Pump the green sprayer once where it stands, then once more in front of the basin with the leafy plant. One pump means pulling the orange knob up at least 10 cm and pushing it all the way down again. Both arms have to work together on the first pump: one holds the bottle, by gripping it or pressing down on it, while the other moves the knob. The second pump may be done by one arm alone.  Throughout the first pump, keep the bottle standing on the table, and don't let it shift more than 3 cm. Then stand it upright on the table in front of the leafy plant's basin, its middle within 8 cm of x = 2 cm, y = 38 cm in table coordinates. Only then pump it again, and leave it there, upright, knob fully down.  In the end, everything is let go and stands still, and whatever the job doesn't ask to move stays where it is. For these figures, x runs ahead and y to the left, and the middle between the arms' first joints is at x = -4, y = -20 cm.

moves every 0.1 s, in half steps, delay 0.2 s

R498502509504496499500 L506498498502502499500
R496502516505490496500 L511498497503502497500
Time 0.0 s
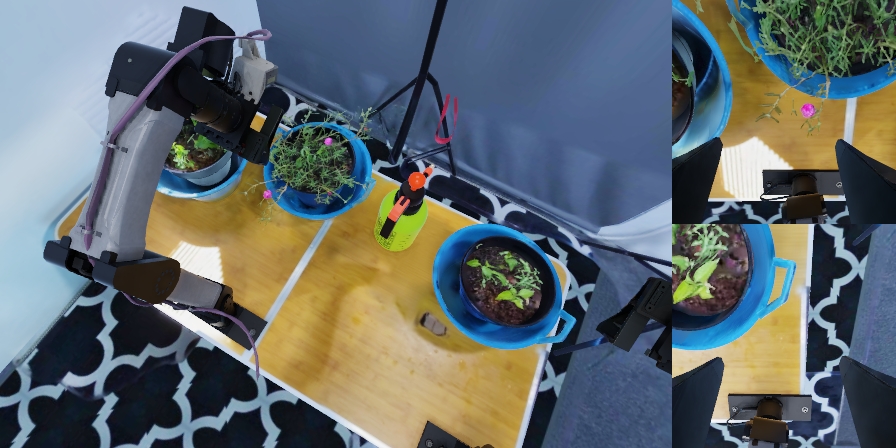C566 R606623259523587544587502450087 L459621348523588541584503446087

R489504534513482494500 L530494489508506493500
R481502548519472492500 L545488484516510491500
R467500558525464493500 L563478473523512485500
R460494560529458491500 L572472468526512482500
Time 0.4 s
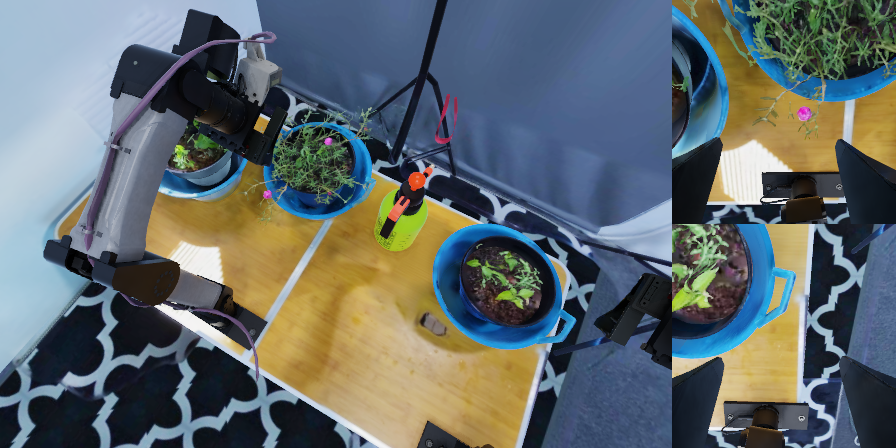C566 R607625263523586546589501454087 L462621347526587542583503444087

R452492562531456493500 L577474464525512478500
R448494562532456495500 L578478466525512478500
R456492542522466497500 L549486477514506485500
R453490539523466499500 L549488477514506485500
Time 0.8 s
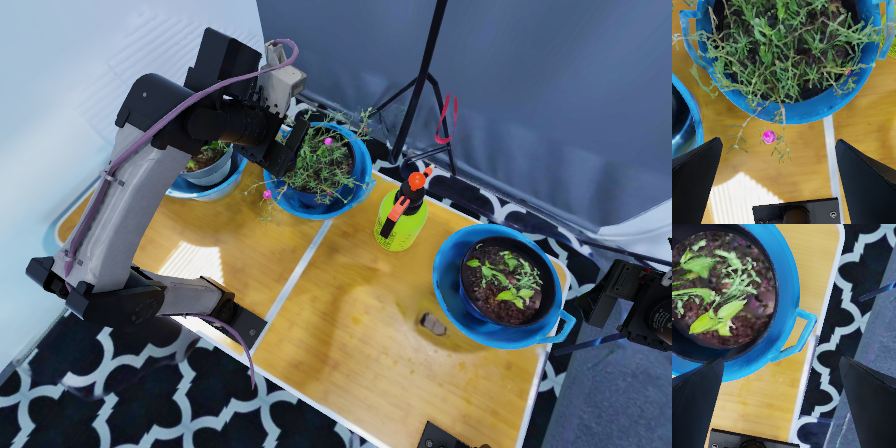C566 R605628274517578561596501471087 L475618342539577551576504435087

R452488550527464498500 L561486482518508482500
R455488539523470499500 L551488481514506485500
R449490538523466501500 L550486479514506483500
R445488546527464500500 L561484482517508480500
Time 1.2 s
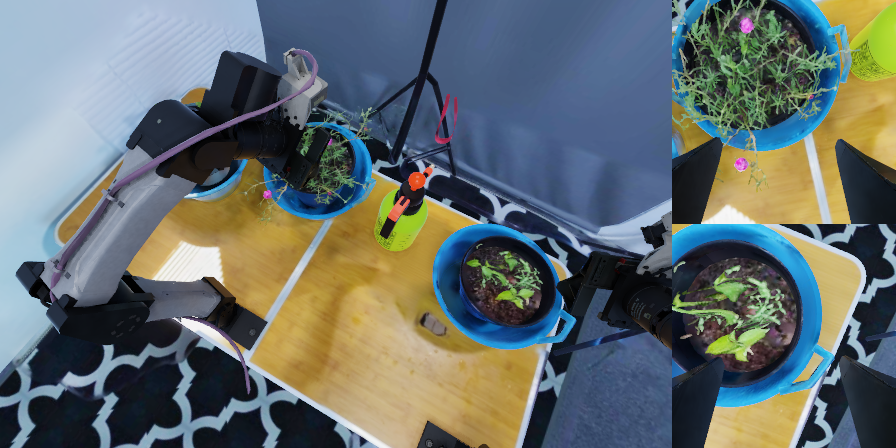C566 R600630282508571570599502486087 L485616339550568554571504430087

R448486536523468501500 L549488483514506485500
R442488536524466503500 L551492483514508483500
R440488543528464502500 L562490485517508480500
R445486533522468504500 L547490484512508484500
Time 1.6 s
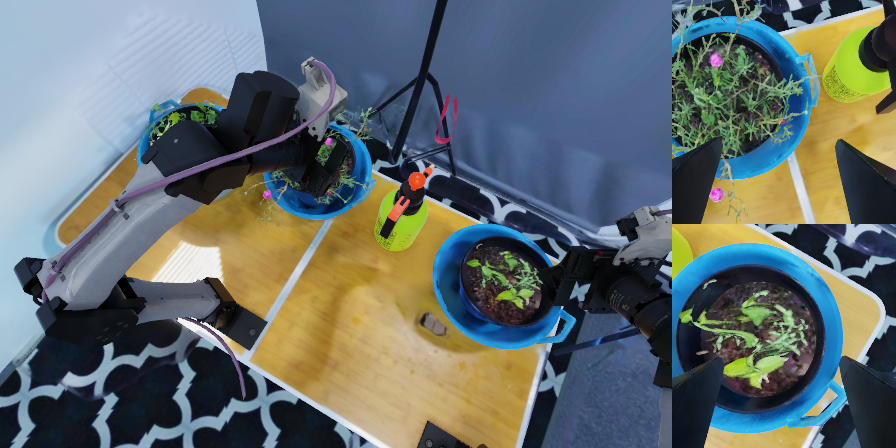C566 R596631289498563577600503501087 L494615336559558556567504426087

R438488531523466506500 L549494483512508484500
R435486540526464505500 L562488485515510479500
R440490530521468506500 L552490484512508484500
R434492530519466509500 L552498486510510484500
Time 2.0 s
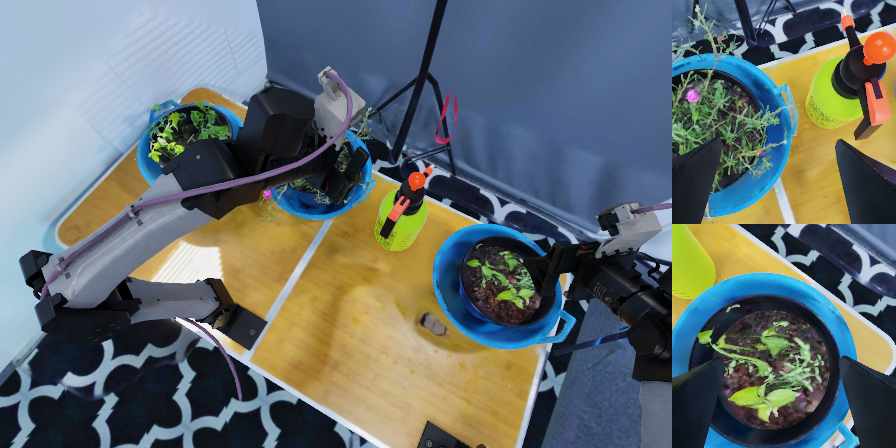C566 R590632296486554583599502515087 L505614334568546557563503422087

R432494537524464510500 L566496491513510479500
R438500531517468509500 L555502488510510484500
R431508529514466512500 L559510487509512487500
R426508537519462513500 L570508489512512484500
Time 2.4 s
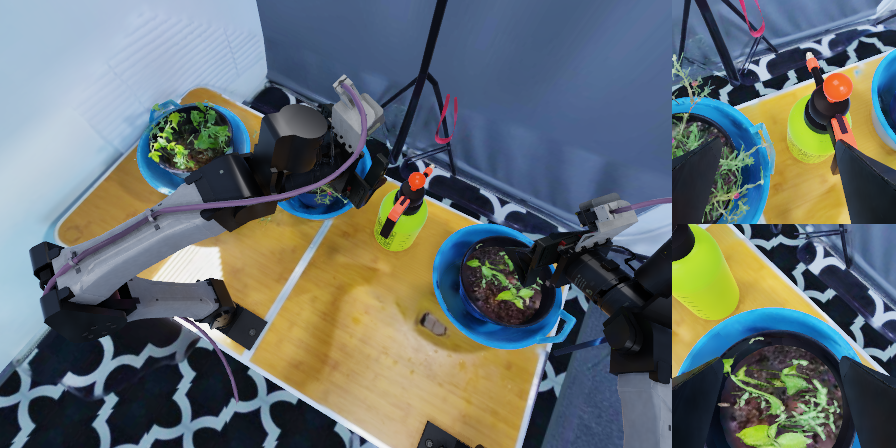C566 R581632303471542586595500532087 L516612331577532555557502418087

R435504526514468512500 L558508491509510489500
R428510524511466516500 L549516489507510494500
R421506530516464518500 L548508492509510489500
R431504521511470516500 L537504491508508491500
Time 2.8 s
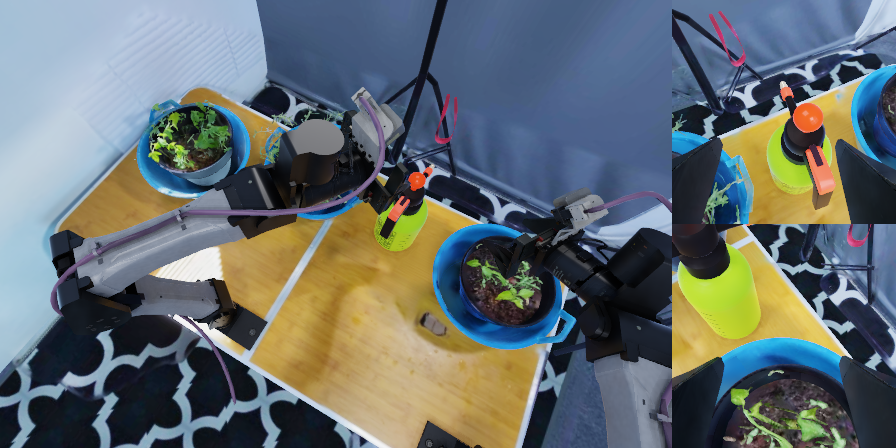C566 R575633309459534585590499544087 L524612331582522552553502416087

R429512513506468519500 L526512490504508499500
R432506516510470518500 L519508492504506499500
R429506515508470519500 L519502492503506497500
R435512507501472518500 L514504492502506499500
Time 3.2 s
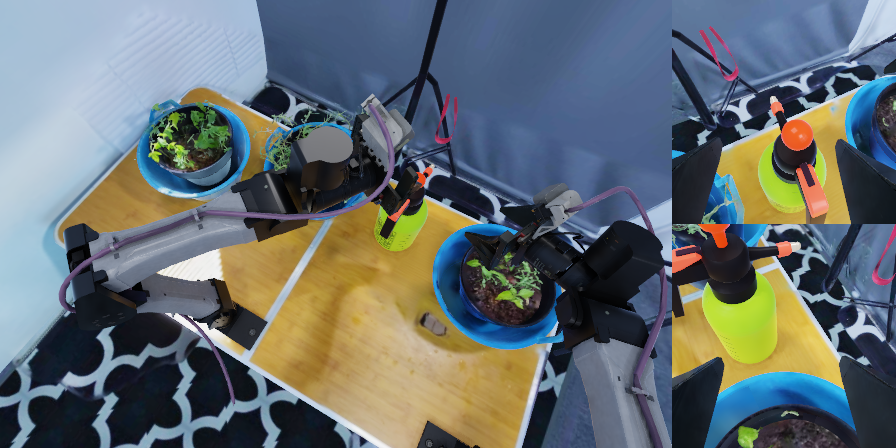C566 R566634315446523581583497556087 L529613331584517551552502414087

R445508504501476516500 L512506490
R452506502502478514500 L510504491
R456506501499480511500 L510504491
R462506499497484511500 L508502491
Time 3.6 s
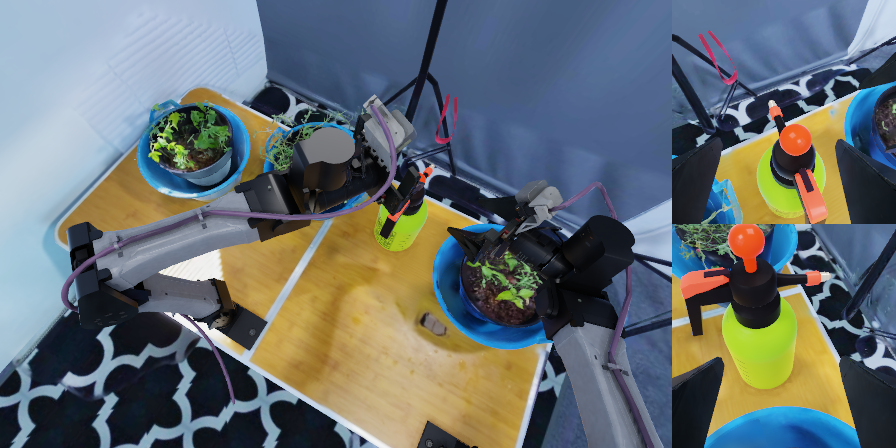C566 R558635319435514575575498566087 L530613331585516551551502414087

R472502498498488509500 L508502491
R474500497500488506500 L510502491
R472504498498488507500 L508502491
R469504501500486508500 L508502491
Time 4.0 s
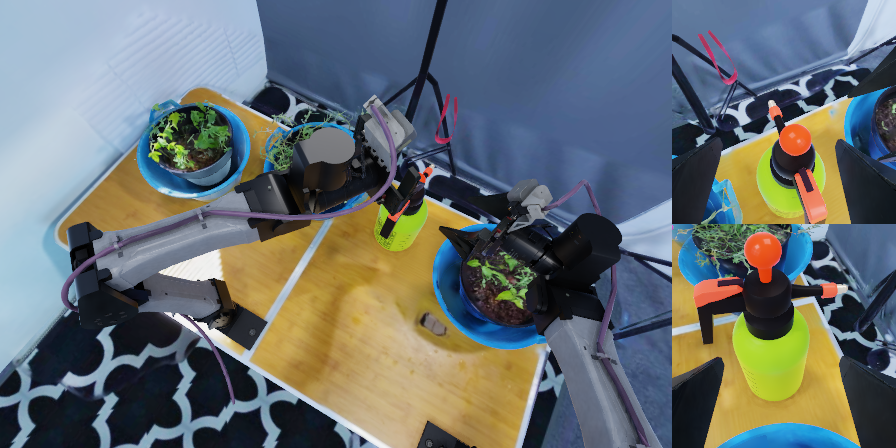C566 R555636319432512572573500569087 L530613331585516551551502414087

R471504500500488508500 L508502491
R478506496496490507500 L508502491
R483506493495492506500 L508502491
R486502494497494503500 L508504491
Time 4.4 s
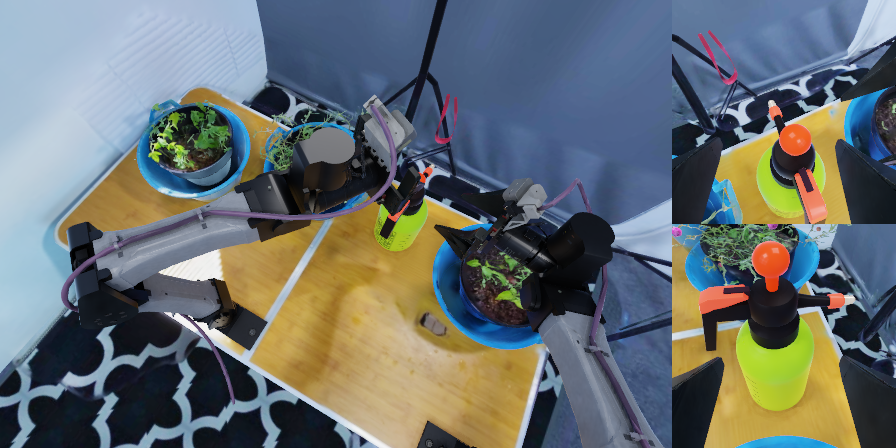C566 R552636320429509570570499571087 L530613331585516551551502414087

R488502495497494503500 L507504494
R488500495497494503500 L503504497
R488500495497494503500
R488500495497494503500
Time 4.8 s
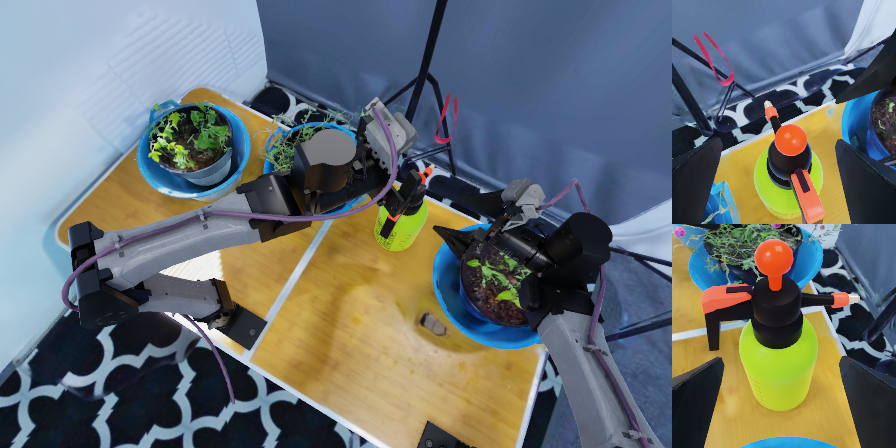C566 R552636320428509569570500572087 L531613330585516550550502413087

R488500495497494503500
R488500495497494503500
R491498497
R494498500
R496496501
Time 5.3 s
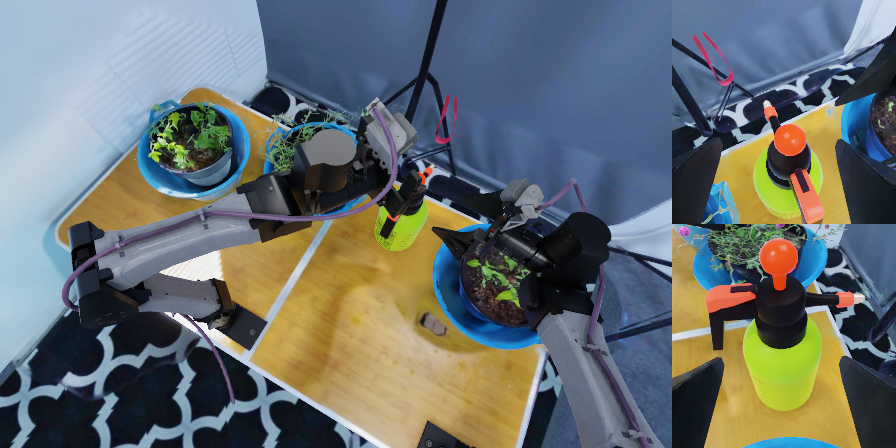C566 R551637320427509568568501573087 L531613330586516549550502413087

R498494501
R498494501
R499494502
R499494502
R499494502
R499494502
R499494502
R499492502
R501492502
R501492502
R501492502
R501492502
R501492502
R496500507504498501500 L509504503500496500500
R491510513505496503500 L519508509500492500500
R478532525506490505500 L537522520500482500494
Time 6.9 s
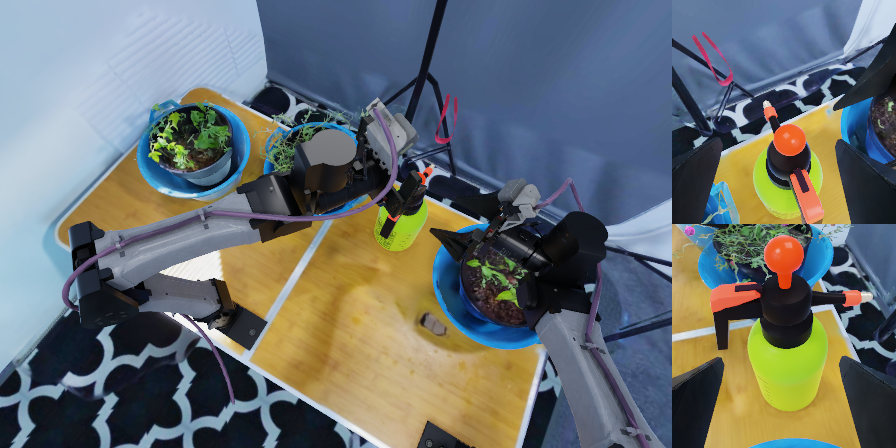C566 R550637320426509567567503574087 L531613329586515549549502413087

R468554533502484508500 L550528533500472500494
R458568535499482511500 L544536535499470498486
R460564533497482511500 L529528535501472496489
R467542522496488507500 L511506528502476491494
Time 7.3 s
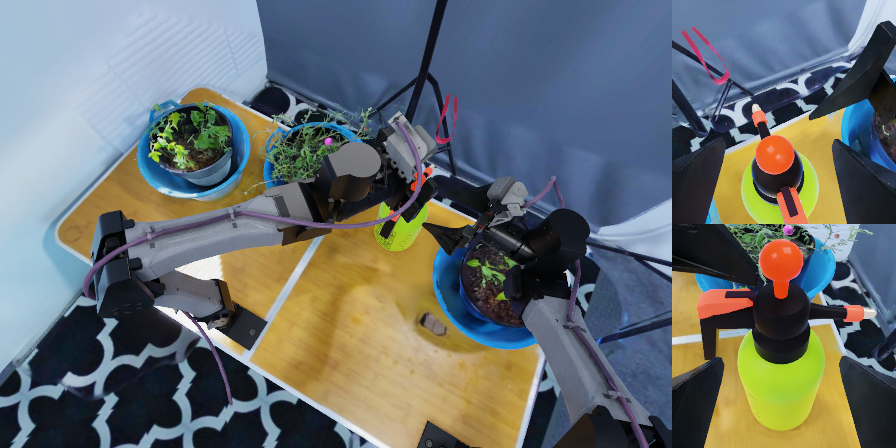C566 R546641325422504563563499578087 L539621330583518552552504415079

R470522519497492505495 L498510521500482494494
R473500523505494503495 L494522514498486499494
R480492523505496503500 L493526512496490501500
R483496520 L495522510498492499495
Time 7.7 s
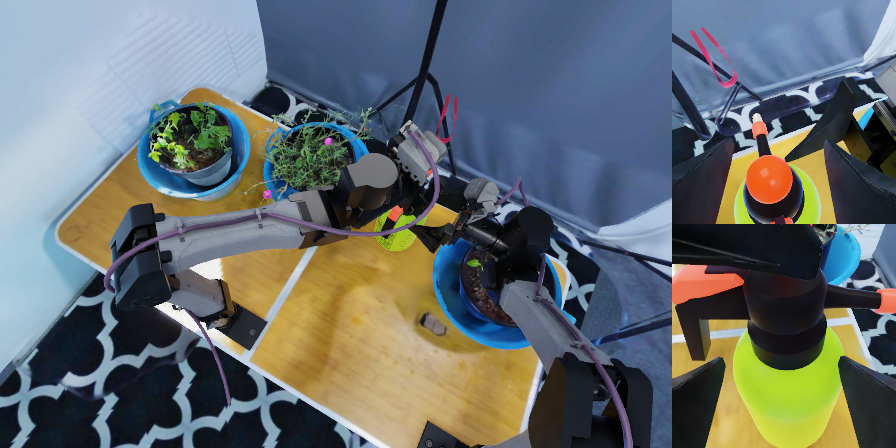C566 R540651329418502557557503582084 L543624333579514559559504419068

R485496519 L496516507498494499495
R485492519 L494516508498494499500
R489494518 L496514507498494499500
R493494519504504501500 L496510507498494499500
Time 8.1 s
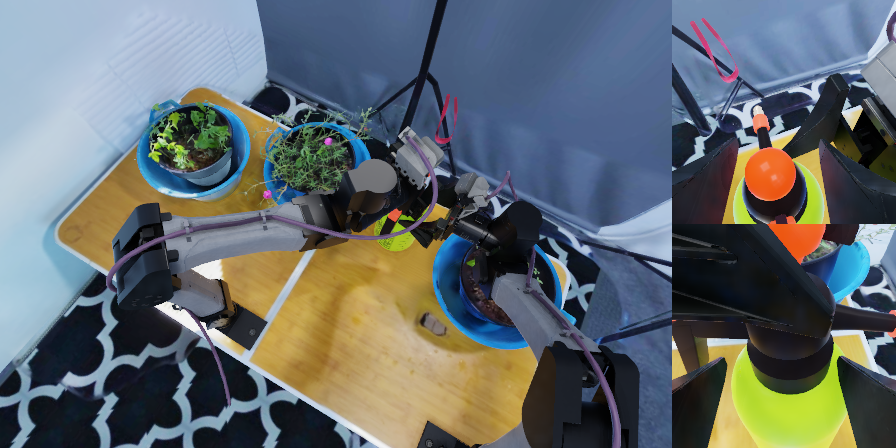C566 R536651331416501554554504584083 L543628333579515560560504420061

R494494521504506499500 L496506507498494499500
R492494523504506499500 L496502507498494499500
R494494521504506499500 L496502507498494499500
R501496516504506499491 L496502507498494499500
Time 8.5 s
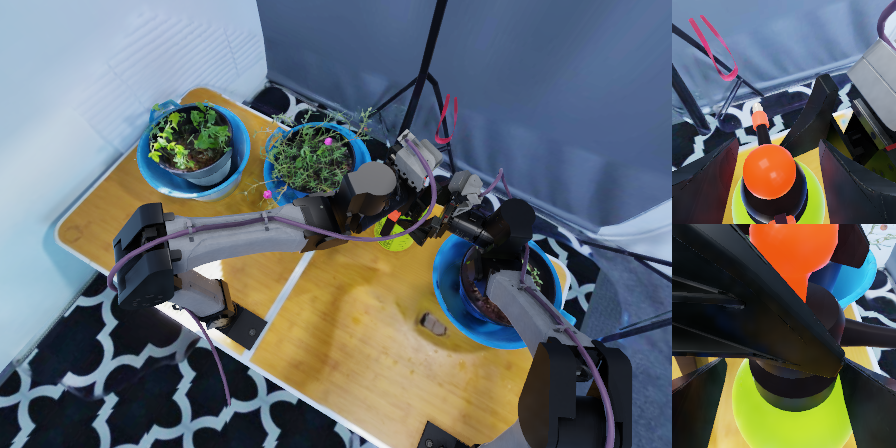C566 R534651332415501553553504585083 L543629333579515560560504420061

R507498515502508499491 L496502507498494499500
R506496513502506499460 L496502507498494499460
R505496509502504499460 L494502508498494499460
R501498504502502499460 L495500506498494501460
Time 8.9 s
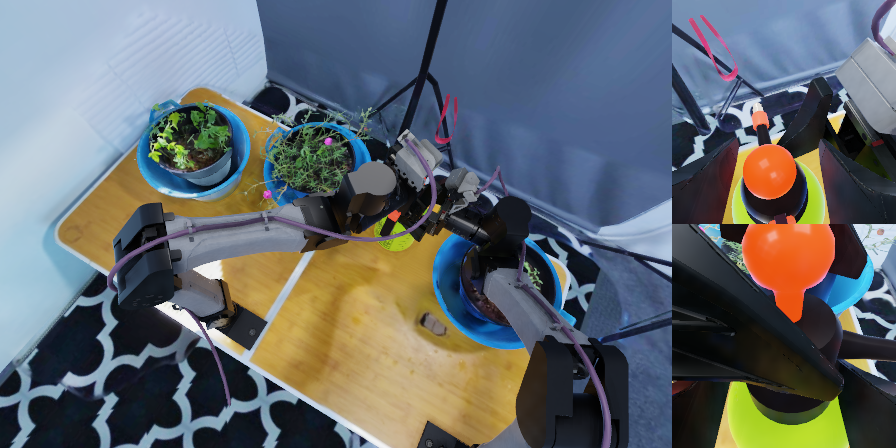C566 R533650334417500555555503583067 L543629333579515560560504420052

R501498504502502499460 L497500503498496501471
R503498503502502499460 L499500502498496499471
R501498504 L499500502498496499471
R501498504
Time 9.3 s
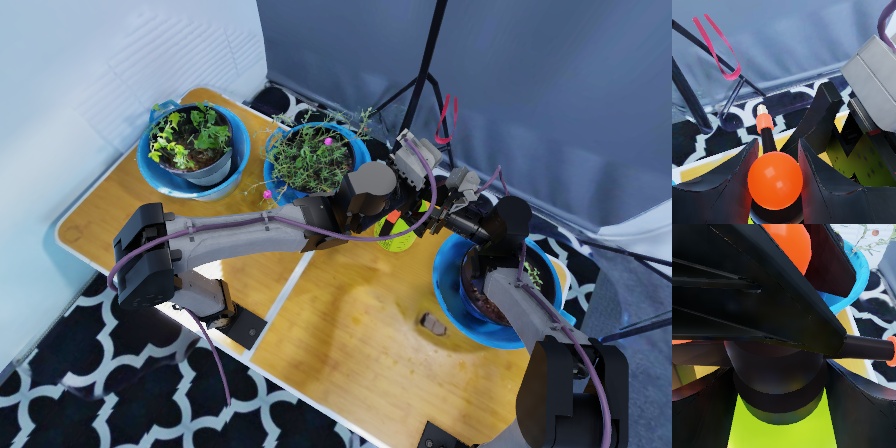C566 R533650334417500555555503583060 L543629334578515561561504421030

R501498504
R501498504
R504498505
R503498503
R501498504
R501498504
R501498504
R501498504
R501498504
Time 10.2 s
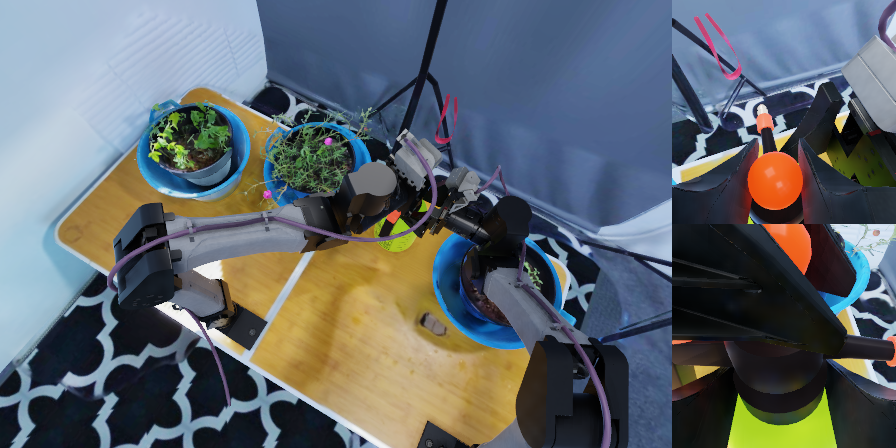C566 R533650334417500555555503583060 L543629334577515562562504421030

R501498504
R501498504
R503498503
R503498503
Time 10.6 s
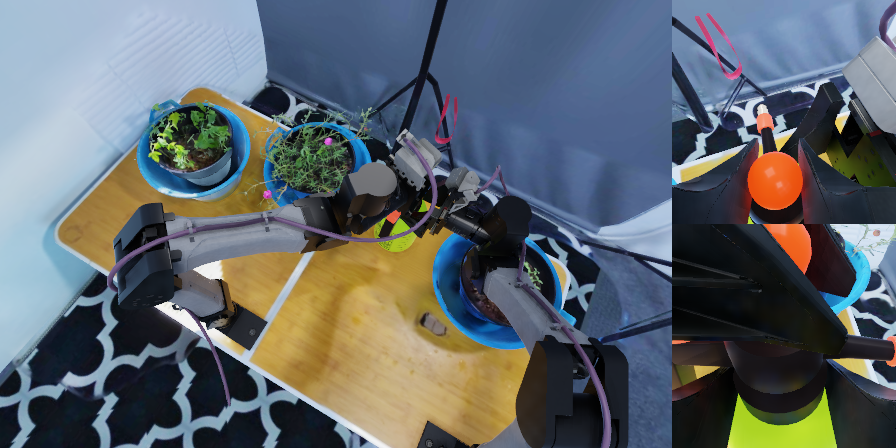C566 R533650334417500555555503583060 L542629334577515562562503422030

R501498504
R501498504
R503498503
R503498503
R503498503
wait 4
R501504502 L502490499
R500508500 L502480499
R500508500 L501450498
R499508498 L501420498
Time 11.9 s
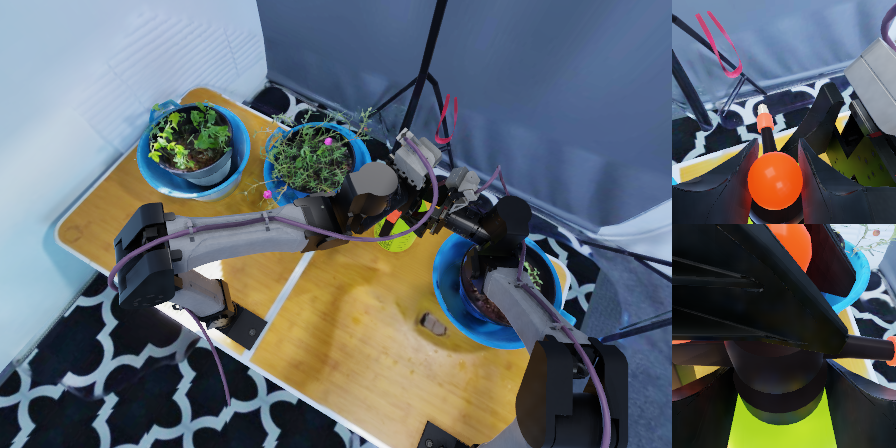C566 R533650334417500555555503583060 L543629334576516563563502422030

R499508498 L501390498507504494490
R499508498 L502370499510504491490
R499508498 L502380499512504490490
R499508498 L501380498512506490490
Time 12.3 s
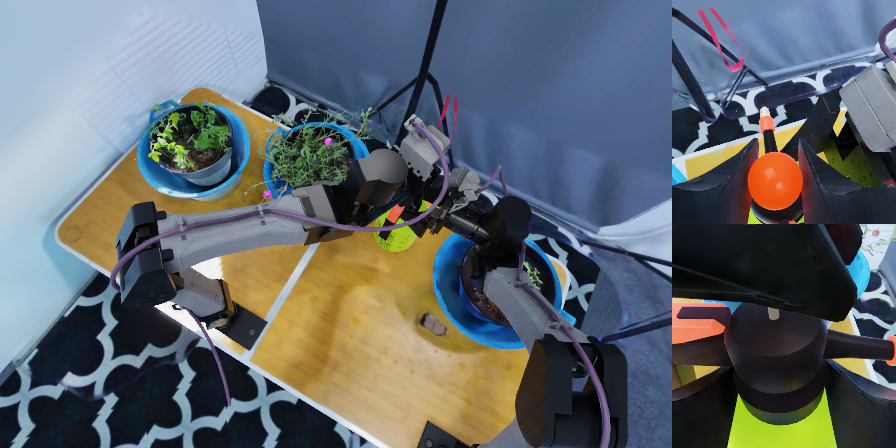C566 R533650334417500555555503583060 L542621334575522563564502423030

R499508498 L502376499512506490490
R499508498 L503384497512506490490
R499508498 L503384497512506490490
R499508498 L503382497512506490490
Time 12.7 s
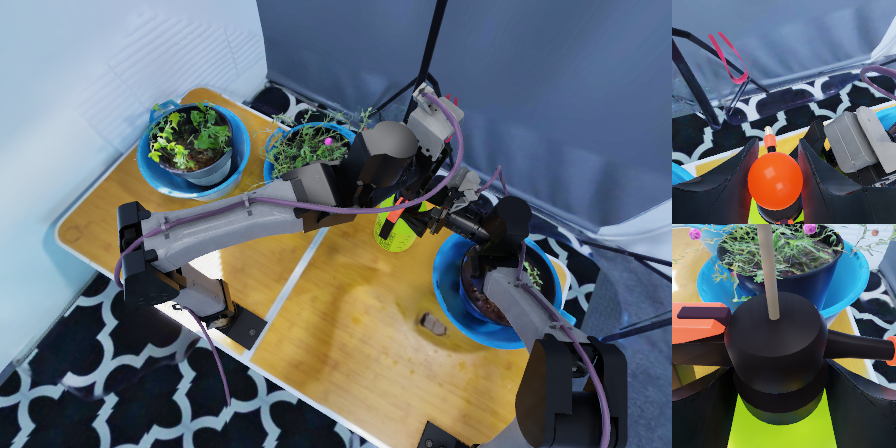C566 R533650334417500555555503583060 L543610334575522563564502423030

R499506498 L503392497511506488490
R497506497 L503408495511506488490
R497506497 L503432495512506490490
R497506497 L501446496510506491490
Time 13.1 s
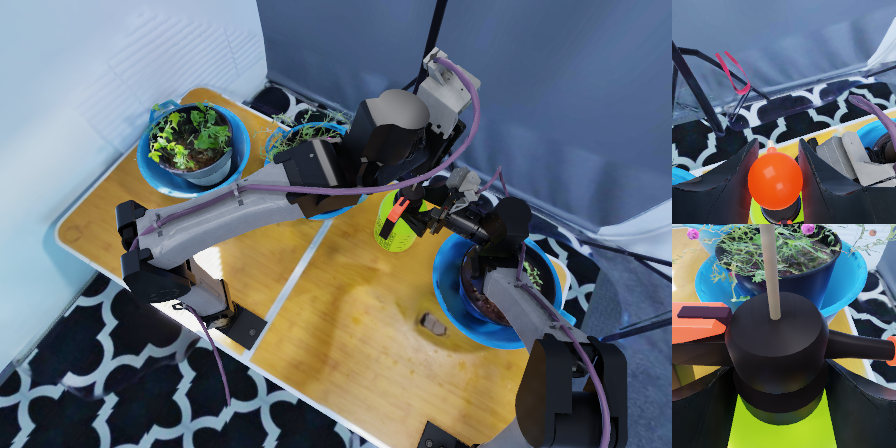C566 R533651334417500556556503583059 L543599335575521563564502423030

R497506497 L501468496510506491490
R497506497 L501484496510506493490
R497506497 L500516494508506493490
R496506495 L498548492507506496490
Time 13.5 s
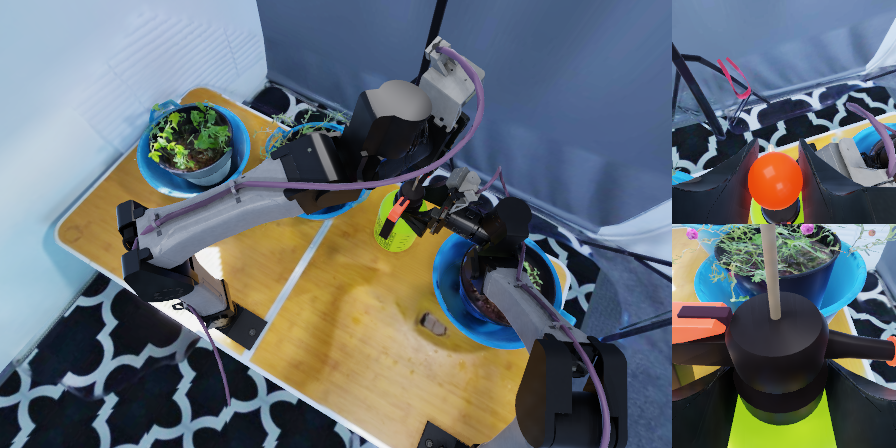C566 R533651335417500556556503583059 L543596335575520563564502423030

R496506495 L495554491506506500490
R496506495 L495566491505506503490
R496506495 L496574493505506503490
R496506495 L494576493505506503490
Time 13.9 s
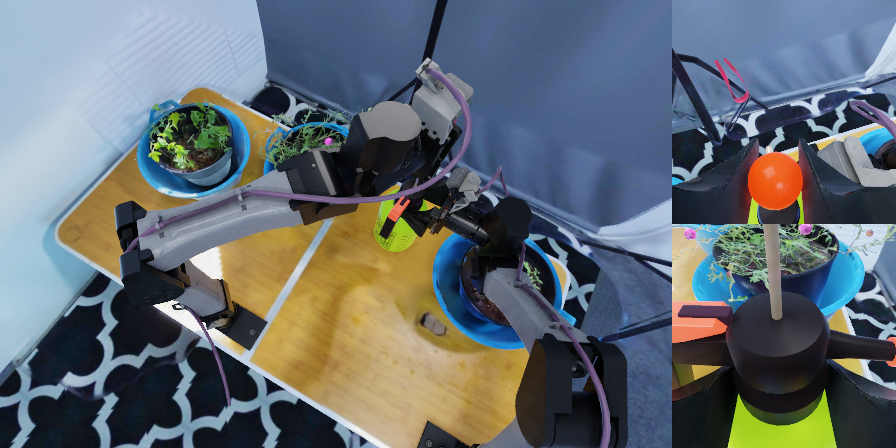C566 R534651335418500557557502582059 L544604335576516563564501423030

R496506495 L494578493505506503490
R496506495 L495582491505506503490
R496506495 L495576491505506503490
R496506495 L495570491505506503490
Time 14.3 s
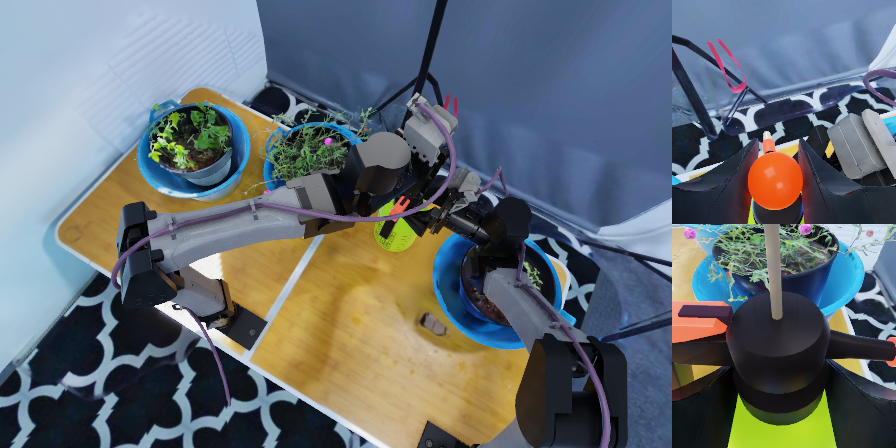C566 R534651335418500557557502582059 L544618335576515563564501423030

R496506495 L493568492505506503490
R496506495 L493564492503506503490
R496504495 L496560493503506503490
R498506494 L498552492504506505490
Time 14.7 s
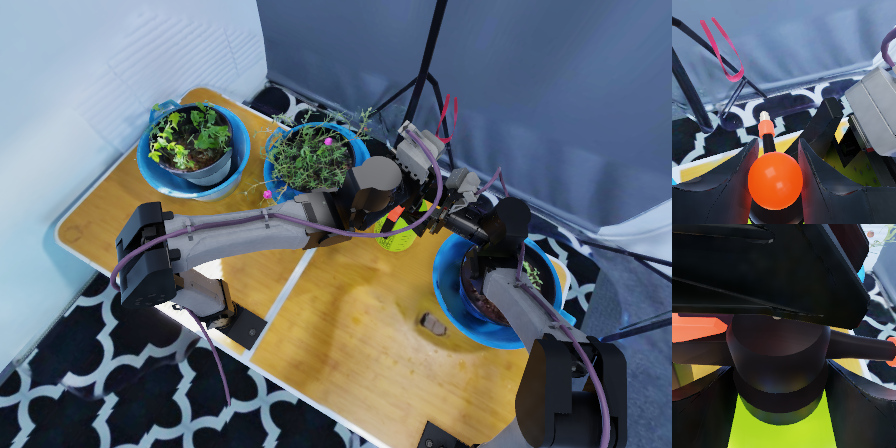C566 R533651335417500556556501583059 L543627335576515564564501423030

R498504494 L497556490502506508490
R498506494 L495556491501506510490
R498506494 L495556491500506513490
R498504494 L495548491500506515490
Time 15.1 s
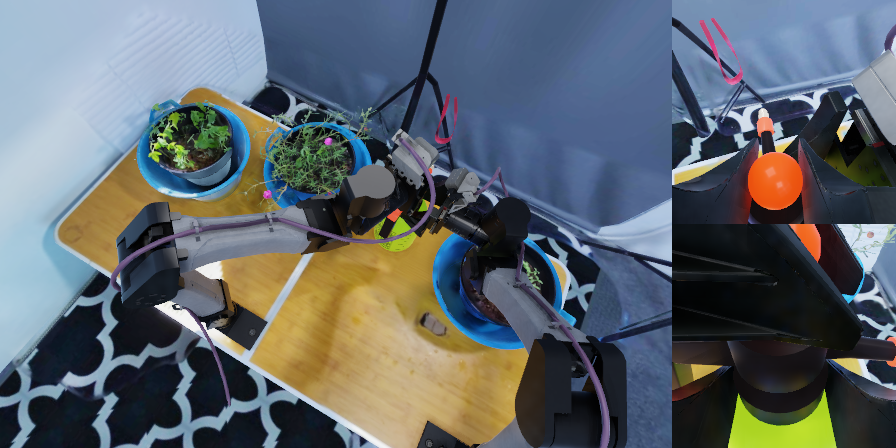C566 R533651335418500557557501582059 L543629335576510564565499424030

R498504494 L495540491500506515490
R498504494496498501529 L495526491500506515526
R498504494496498501529 L495512491500506515526
R498502494496498501525 L496500493502506512533
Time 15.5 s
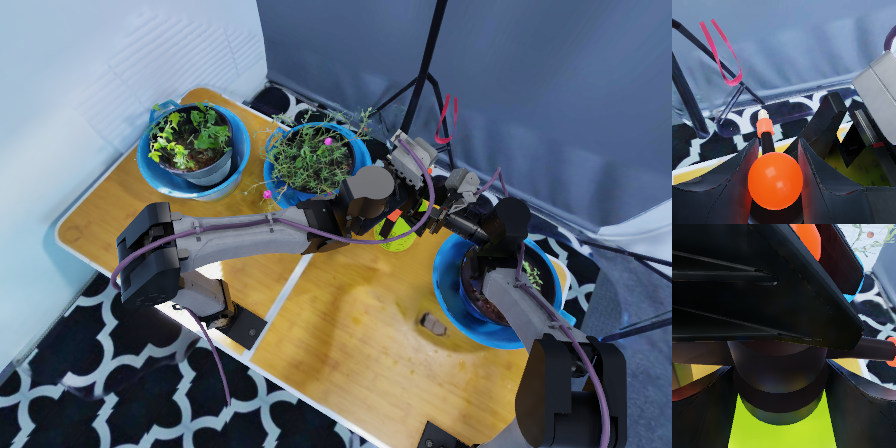C566 R533651335418500557557500582061 L543629335576510564565499424031

R504496499495498504500 L501464496506506500512
R513492494493500506500 L502456493504508501508
R520490490492500507500 L501460489502508506500
R541484475492500507500 L498462488494508514507
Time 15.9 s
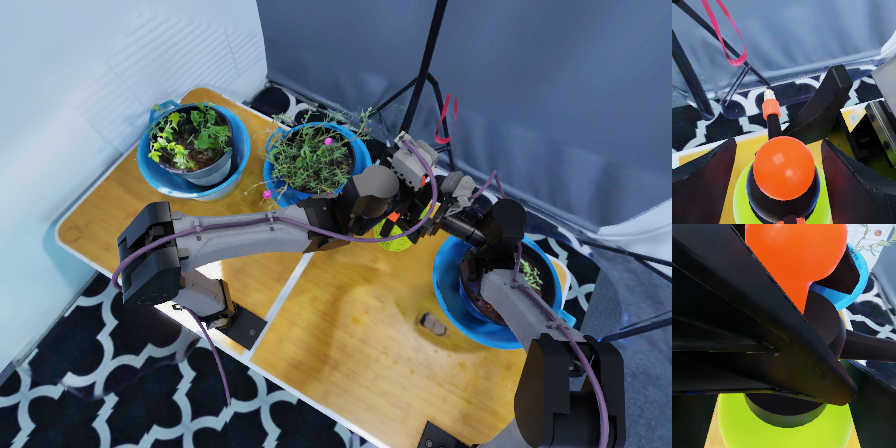C566 R532652334417500556556498583087 L542633336574519565566501425065

R558472464491500505500 L496460487487508521506
R573454451492504502500 L498458486485510519509
R578436439494506502500 L500462485483510520506
R556432450 L505468488489510512500
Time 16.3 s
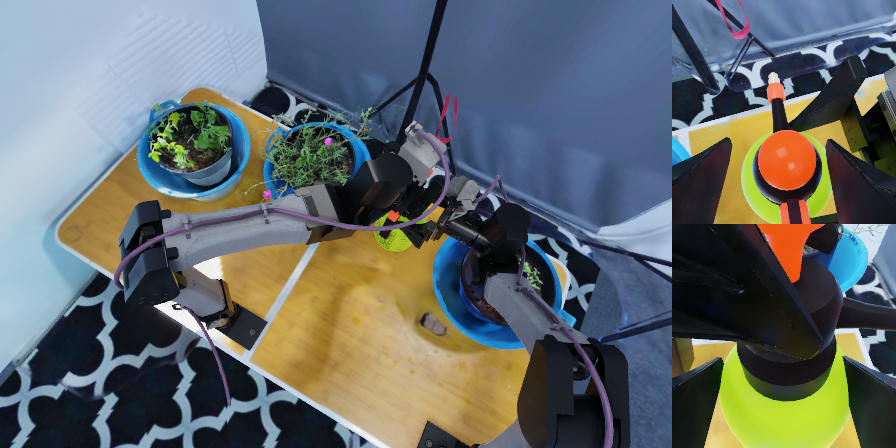C566 R537655332418503557558502582087 L540633334569536563566504425073

R551428449501508498500 L506482492489510512500
R554434442494512495500 L500498494484508517500
R548438452498512494500 L503500495488510514500
R552426459504514493500 L509508495490510507505
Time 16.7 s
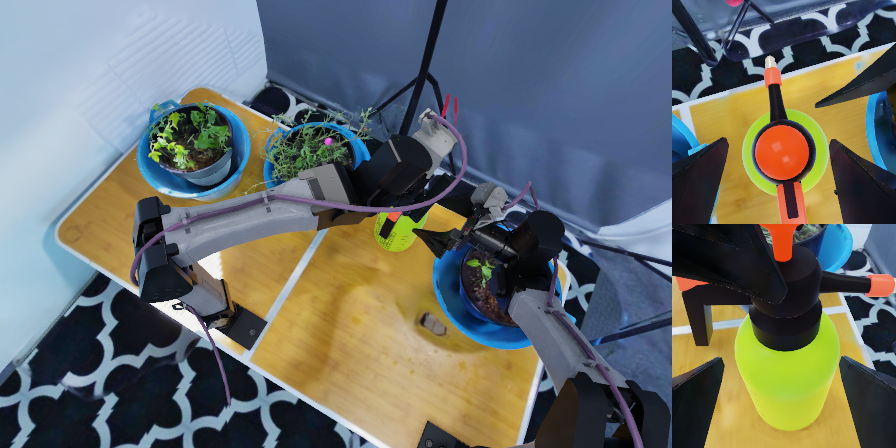C566 R545650324421508561562504579087 L538632332563552558566504425077

R551438460500516494500 L507514496493510506505
R552440464501518496500 L507518496493510506500
R542444473503514497500 L505510496495510506500
R536452474500512500500 L506500498499510502500
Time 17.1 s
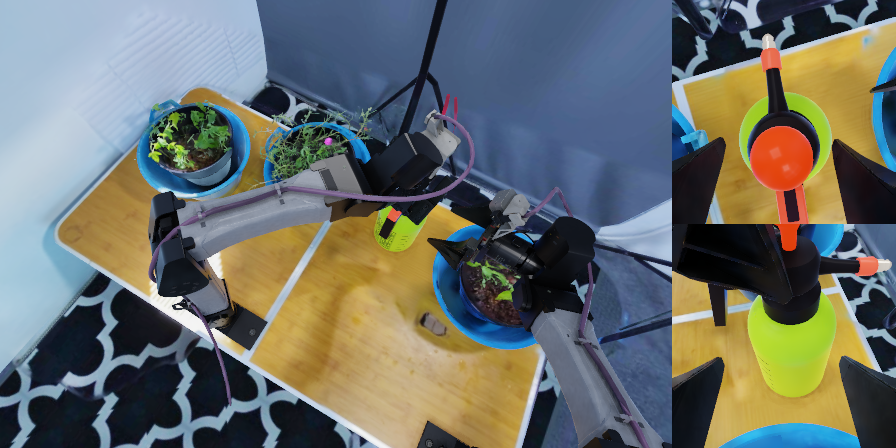C566 R551644317426514566567503575087 L538637332558562553566503425082

R533460478498510501500 L506492498499510498500
R533456478501510502500 L506490498501510498500
R530450481502510501500 L506492498502510499500
R526448482502510501500 L506494498502512499500
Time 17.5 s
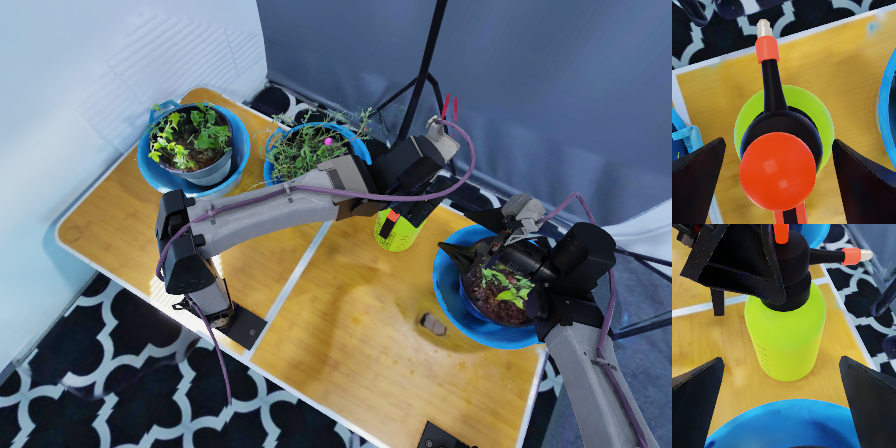C566 R555642314430517569570502571087 L538640332556565551566503425082

R522452483501508502500 L506494498500512500500
R525450484503508503500 L504492499502512499500
R527446486503508503500 L504488499502510499500
R525444486503508503500 L504486499504510499500
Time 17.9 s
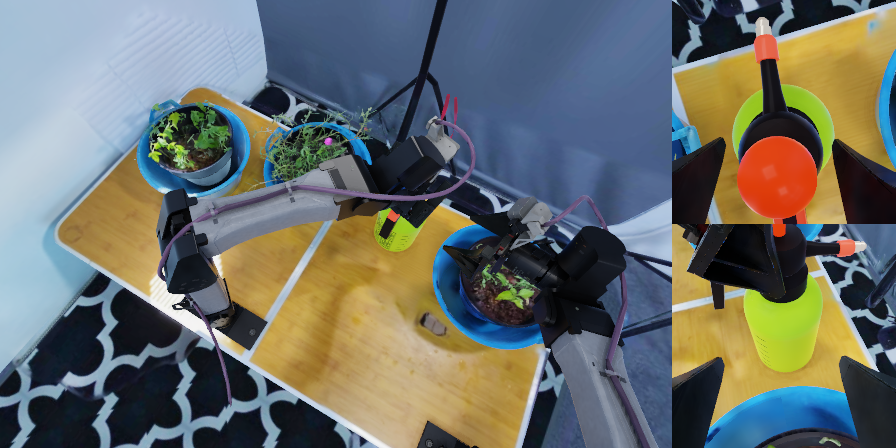C566 R557642312432519570572502569087 L539642332555566551566503425082

R518446490505506503500 L504486499504510499500
R515442495507504504500 L506484498503512497500
R513444496507504504500 L506484498503512497500
R513444496507504504500 L506484498503512497500
